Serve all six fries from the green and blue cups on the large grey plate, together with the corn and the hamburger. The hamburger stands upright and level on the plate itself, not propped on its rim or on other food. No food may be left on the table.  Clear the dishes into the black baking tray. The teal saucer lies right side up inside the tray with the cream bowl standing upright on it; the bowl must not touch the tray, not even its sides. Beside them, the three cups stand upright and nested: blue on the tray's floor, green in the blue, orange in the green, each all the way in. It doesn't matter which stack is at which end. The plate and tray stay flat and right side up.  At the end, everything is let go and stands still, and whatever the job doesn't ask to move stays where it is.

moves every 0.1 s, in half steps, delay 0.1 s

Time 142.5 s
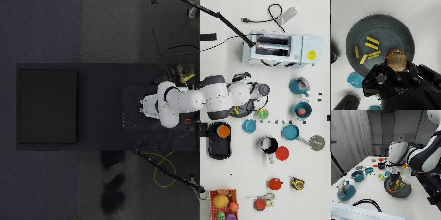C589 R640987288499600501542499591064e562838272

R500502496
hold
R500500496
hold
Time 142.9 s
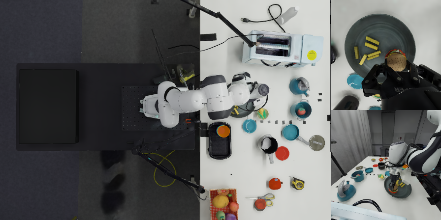C589 R641988287499600501542499591064e563838272

hold
hold
hold
hold
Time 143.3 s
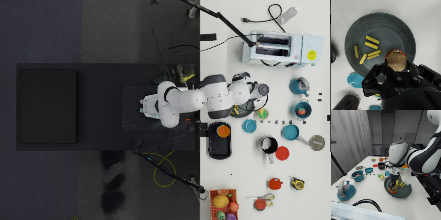C589 R641988287500600500542500591064e563838273

R496500500
R496500500
R496500500
R496500500498500500526
R498498500498500500526
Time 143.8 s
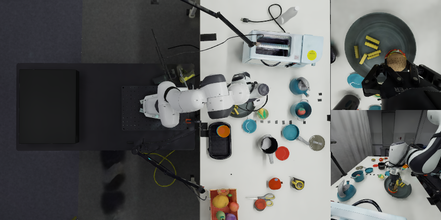C589 R641988287500600500542500591064e563838273

R498498500500500500526
R500498500500500500518
R498498498500500500509
R498498498
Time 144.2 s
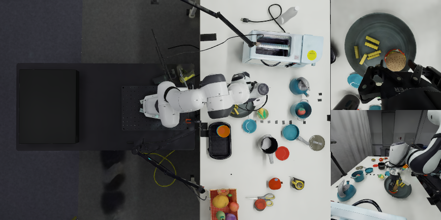C589 R641988287500600500542500591089e562838273

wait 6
R500476500
R500456500
R504420494500504500500
R505390488500508502500
R514382473500518504500
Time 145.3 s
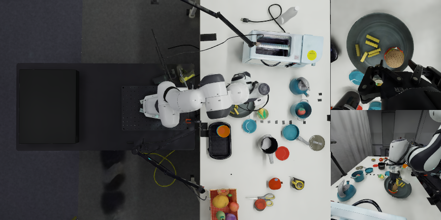C589 R643981287502600500543500590089e559835272

R523386462502526504500
R536414448502534504500
R548442443504540504500
R558474440504544506500
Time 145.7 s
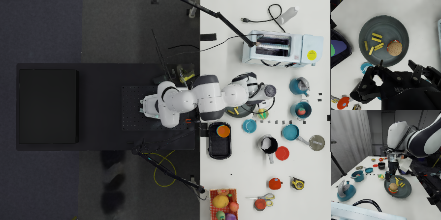C589 R647966279503600498555500584089e553830271

R564498440506546506500
R572516441506546506460
R576530443506548506460
R580542444506548506460
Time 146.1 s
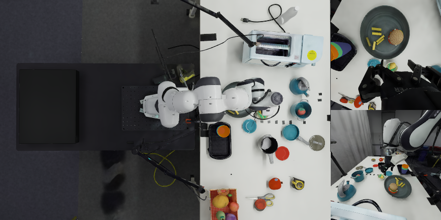C589 R654964268503600497572500569076e555832269

R580546446506548506469
R563540466508534507479
R558540470508532507488
R554538476508530505500
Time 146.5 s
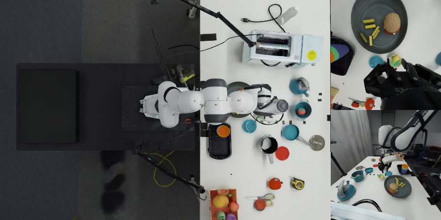C589 R662968260502600497584500554045e562837267

R552536478506530504500
R541532485506524504500
R535534492506520506500
R528536498508518507500
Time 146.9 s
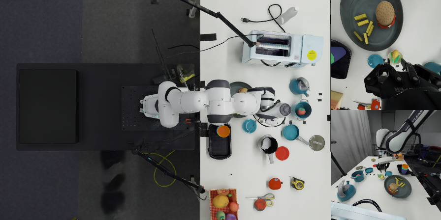C589 R667971255502600497590499543045e566841267

R526536500508516505500
R522536500508514505500
R522534500508512505500
R522532502506512504500
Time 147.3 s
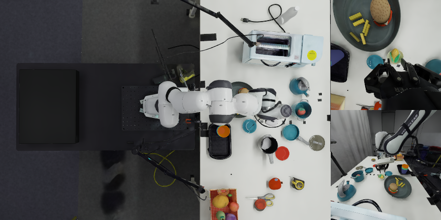C589 R668974254501600497593500538045e569844267

R522532502506512502500
R522530504506512502500
R520526505506508502500
R518520505506506502500
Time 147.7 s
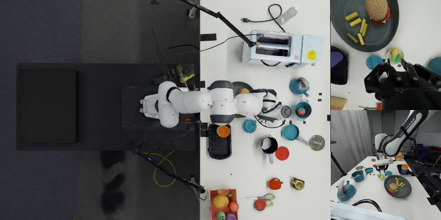C589 R669977253501600497594500534045e570845266

R518516507506504502500
R515514509508504503500
R515514509508504503500
R513516509508504503500
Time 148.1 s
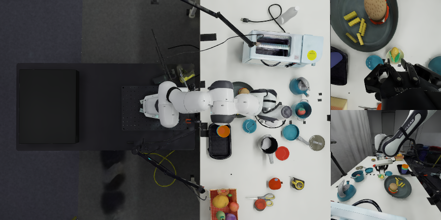C589 R670977253501600497595500532045e571847266

R510514507506502502500
R506512504
R504506504
R502500504
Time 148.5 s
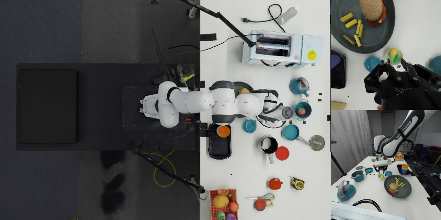C589 R671979253500600499595500530045e572848266

R500496504
R498496504
R496496502
R496498502
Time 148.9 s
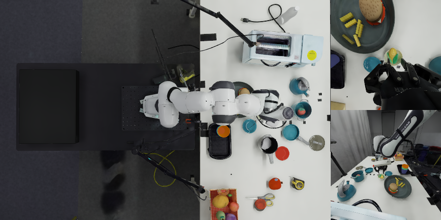C589 R672979254500600500595500531045e573849266

R496498502
R496496502
R496496502
R496496500
R496496500
R496514500
R496532498
R496554498
R500574496
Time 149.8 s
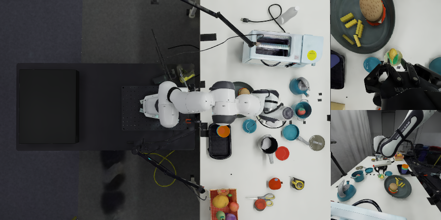C589 R671981254499600500595501532045e574850266

R504572496
R510562495
R514542497
R516524497
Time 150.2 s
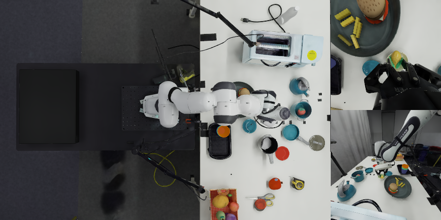C589 R669989254498600500595502531045e576853266

R518514497
R520510497
R520510497498502496460
R518510497498502496460
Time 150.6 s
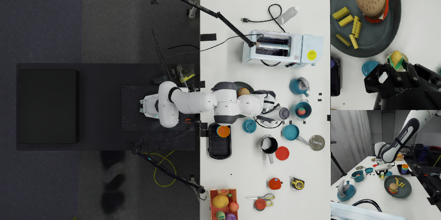C589 R670989254498600500595501531042e576854266

R516512497498502496460
R510512499498500498467
R506512498500500500470
R502512498500500500470
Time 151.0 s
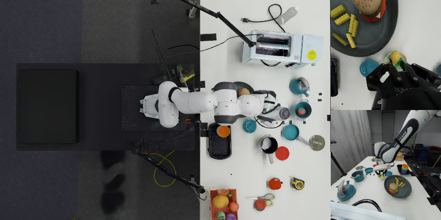C589 R672989254500600500595500531031e577854266

R498512498500500500470
R496512500
R496512500
R496512500
R496510500
R496490500
R496468500
R496430500
R496392500
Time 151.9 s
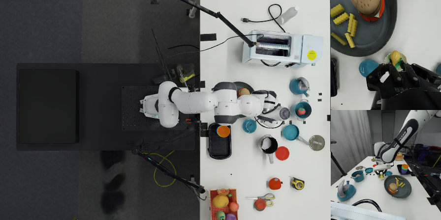C589 R673989254501600500595499531031e576853266

R492396499
R482414499
R476444496498500506490
R472466496498500506490
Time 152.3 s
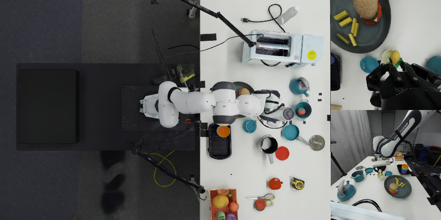C589 R675979254503600501595497531031e574850266

R472476496498500506490
R472478494498500506490
R474478496498500506490
R480480497
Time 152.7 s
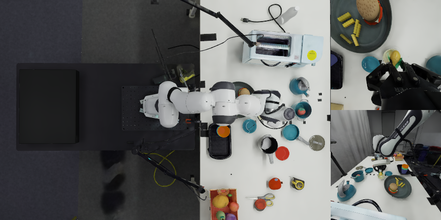C589 R673978254501600501595499531031e573849266

R486484499
R492492501
hold
R500504500
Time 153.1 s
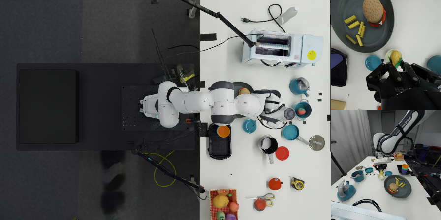C589 R671975254500600501595500532031e571847266

R502506498
R506504496
R506504496
R508502499
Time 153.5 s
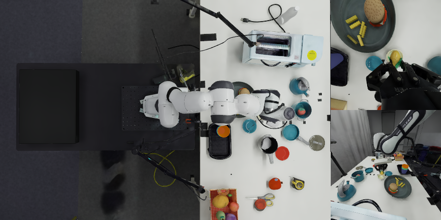C589 R671975254499600500595501532031e571847266

R508502501
R508502501
R508502501
R508502501
R496504504500510498490
R483504509500518498490
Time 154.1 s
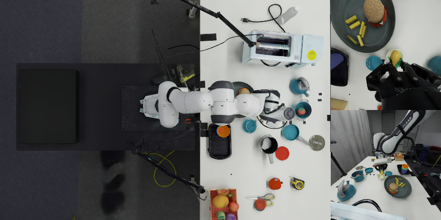C589 R671975253499600500595501530031e571846266

R461504517500532498490
R438502524500542498490
R420498528500550498490
R410490532502554498490
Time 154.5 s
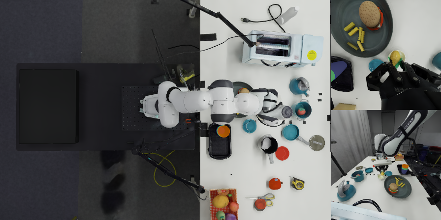C589 R666978255499600498599501513031e569845268

R403486533502556498490
R403486533504558496490
R401492533504558496490
R401500533506558496490
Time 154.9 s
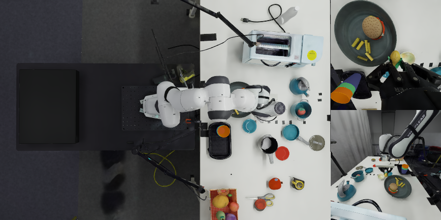C589 R655978259499600497599501486031e565840272

R410516530506554496490
R422524526506546496490
R436528521504538496490
R457518515504526496490
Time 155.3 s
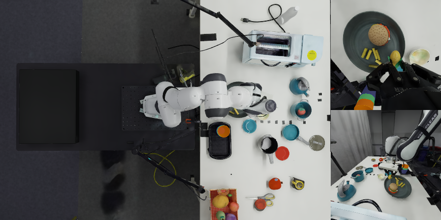C589 R645982263498600498593501463031e561837274

R471516510504516496490
R481516507504510496490
R488518505504508496490
R490520505504508496490
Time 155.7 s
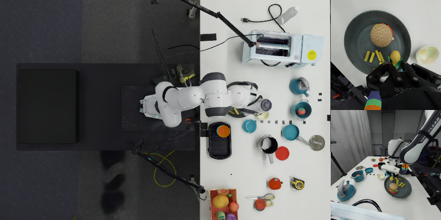C589 R642984263499600498591500458031e561837275

R491524507504506498490
R493526508504506498490
R495528510502506498490
R495526510504506496490
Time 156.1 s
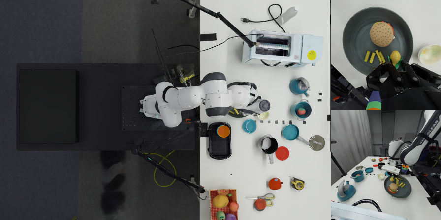C589 R641987263499600498590500456031e562838275

R497520512504504496490
R497514510504504496490
R497508510
R497506510
